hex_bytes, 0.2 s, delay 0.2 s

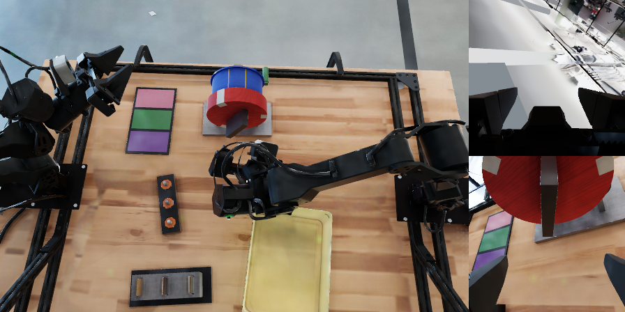R 7 735 296, -30 56 77, 88 47 0, 80. L -227 562 428, 79 -29 54, -42 38 82, 80. Camera 863, -1 93 37, 100 1 0

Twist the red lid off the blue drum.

8008008008008008000008FA8FD88480892B696000
